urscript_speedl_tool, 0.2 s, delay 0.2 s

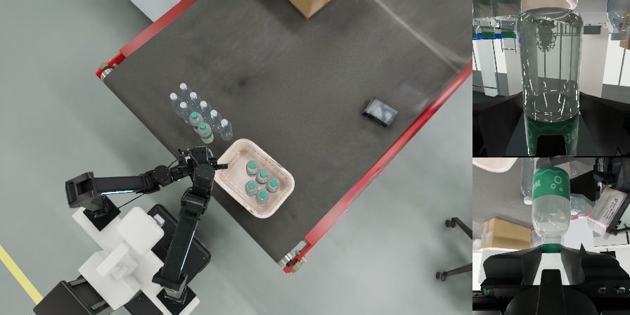R -118 1099 274, -5 53 85, -100 0 -6, 27. L -120 1220 274, 90 6 44, -44 0 90, 58. Camera 1488, 0 97 23, 100 0 0

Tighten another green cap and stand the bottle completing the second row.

speedl(in_tool([-0.003, 0.000, 0.001, 0.54, 0.01, 0.30]), a=5) # right
rq_move(255) # right
speedl(in_tool([0.000, -0.001, 0.000, -0.30, 0.00, -0.03]), a=5) # left
rq_move(203) # left
